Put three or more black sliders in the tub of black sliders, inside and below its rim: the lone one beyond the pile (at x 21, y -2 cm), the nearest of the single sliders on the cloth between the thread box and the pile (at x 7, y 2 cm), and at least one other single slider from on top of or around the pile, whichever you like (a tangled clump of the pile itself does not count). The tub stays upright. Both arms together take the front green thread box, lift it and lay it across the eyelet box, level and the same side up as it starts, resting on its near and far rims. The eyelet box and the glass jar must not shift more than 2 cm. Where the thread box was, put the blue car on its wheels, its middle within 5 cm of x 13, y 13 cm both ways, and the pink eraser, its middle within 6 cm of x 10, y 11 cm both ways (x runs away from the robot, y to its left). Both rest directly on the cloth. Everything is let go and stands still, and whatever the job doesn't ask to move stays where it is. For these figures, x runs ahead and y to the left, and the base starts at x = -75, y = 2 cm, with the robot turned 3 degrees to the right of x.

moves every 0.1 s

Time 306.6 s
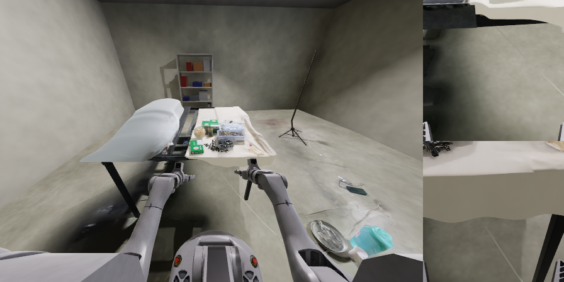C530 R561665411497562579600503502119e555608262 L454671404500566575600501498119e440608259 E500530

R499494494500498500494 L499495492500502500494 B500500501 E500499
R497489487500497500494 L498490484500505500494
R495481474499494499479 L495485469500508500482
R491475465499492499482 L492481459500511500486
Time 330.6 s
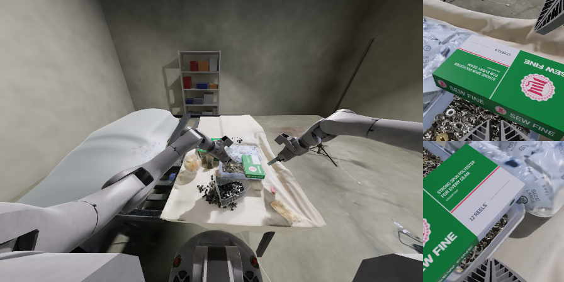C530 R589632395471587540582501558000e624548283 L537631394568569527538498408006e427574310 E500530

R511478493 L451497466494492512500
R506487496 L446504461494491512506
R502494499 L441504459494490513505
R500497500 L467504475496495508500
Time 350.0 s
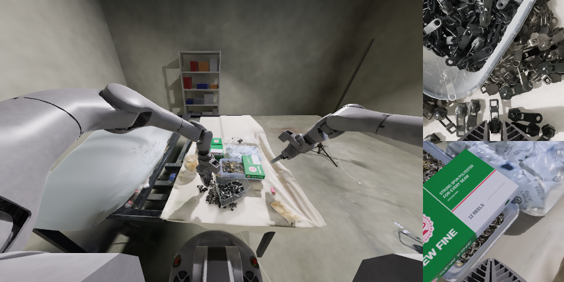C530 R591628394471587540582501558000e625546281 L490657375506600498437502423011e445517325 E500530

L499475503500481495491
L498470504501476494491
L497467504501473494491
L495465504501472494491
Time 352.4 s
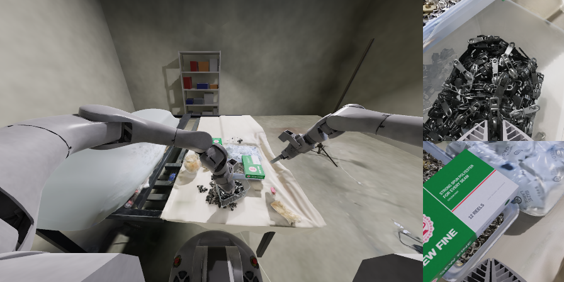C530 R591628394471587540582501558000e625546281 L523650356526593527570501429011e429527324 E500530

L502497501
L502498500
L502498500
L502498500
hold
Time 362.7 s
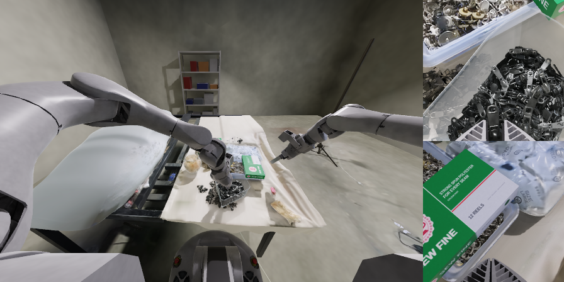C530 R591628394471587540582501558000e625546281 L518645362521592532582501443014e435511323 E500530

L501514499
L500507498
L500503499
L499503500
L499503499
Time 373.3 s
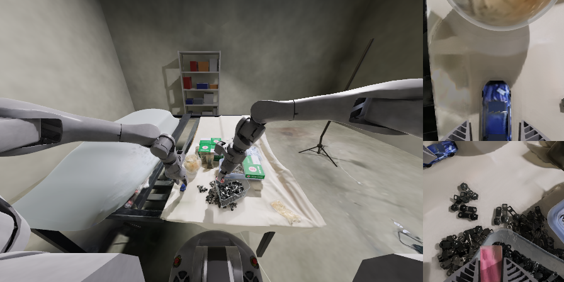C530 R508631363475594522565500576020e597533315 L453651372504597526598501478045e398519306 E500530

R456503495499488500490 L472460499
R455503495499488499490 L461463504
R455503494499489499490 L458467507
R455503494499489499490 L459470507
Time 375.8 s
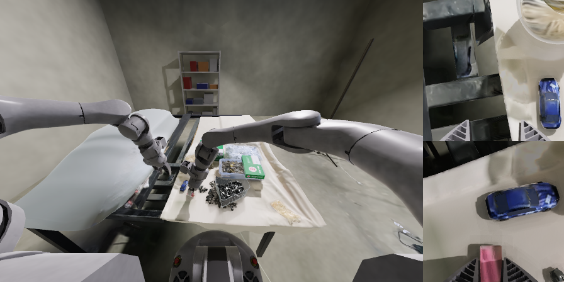C530 R467658361471595514542500591020e560552323 L431632374505597526598501479045e388511293 E500530

R500500500500500500520
R500500500500500500517
hold
hold
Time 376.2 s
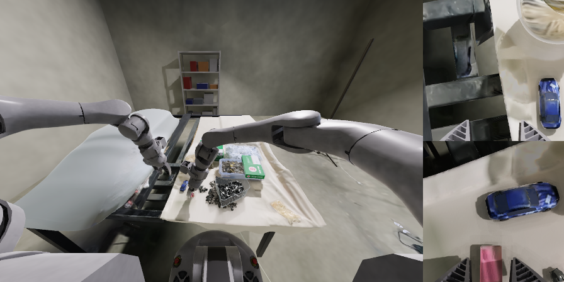C530 R467658361471595514542500591037e561551323 L431632374505597526598501479045e388511293 E500530

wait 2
R502493499
R504487498
R510474498
R514465496
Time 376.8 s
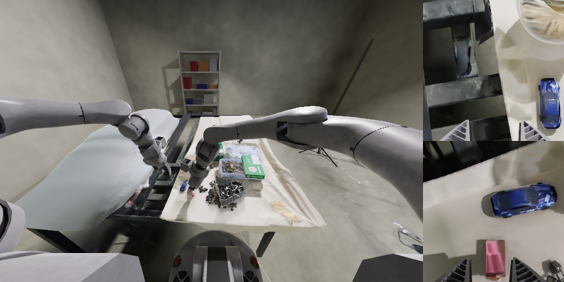C530 R469652359470595513542501591037e564548323 L431632374505597526598501479045e388511293 E500530

R517462496
R518463495
R515472497
R511480499
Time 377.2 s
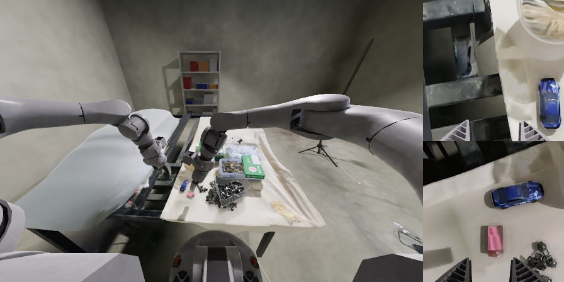C530 R474640356470595513542501591037e570541324 L431632374505597526598501479045e388511293 E500530

R506489500
R503495501
R502498501
R502498500
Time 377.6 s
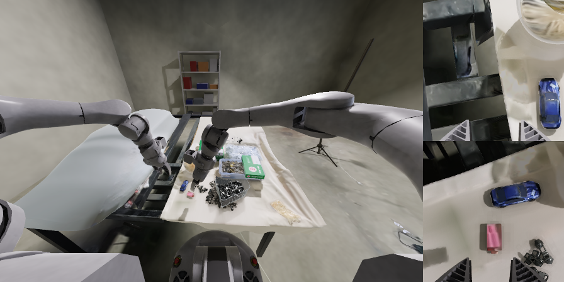C530 R475638356470595514543500591037e571540324 L431632374505597526598501479045e388511293 E500530

R502498500
hold
hold
hold
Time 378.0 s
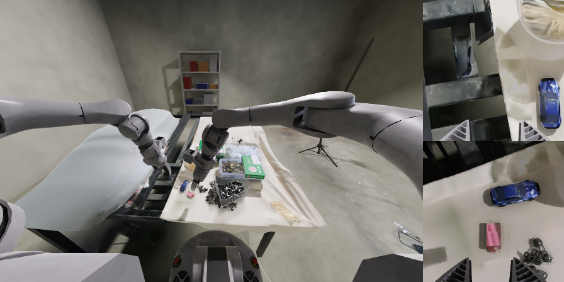C530 R476638356470595514542500591037e571540324 L431632374505597526598501479045e388511293 E500530

hold
hold
hold
hold
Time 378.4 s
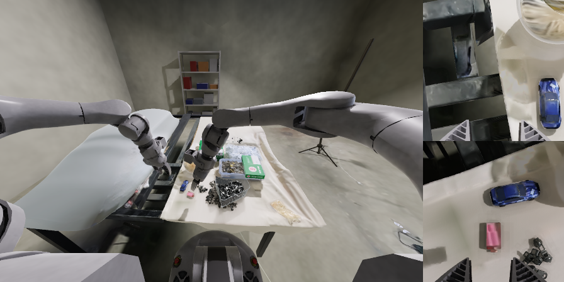C530 R476638356470595514542500591037e572540324 L431632374505597526598501479045e388511293 E500530

hold
hold
hold
hold
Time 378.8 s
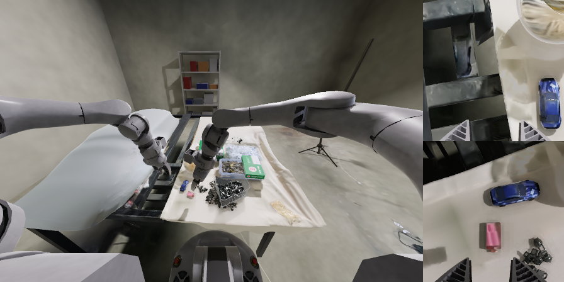C530 R476638356470595514542500591037e572540324 L431632374505597526598501479045e388511293 E500530

hold
hold
hold
hold
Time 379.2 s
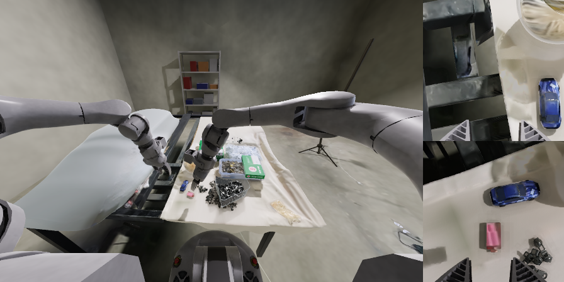C530 R476638356470595514542500591037e572540324 L431632374505597526598501479045e388511293 E500530

done
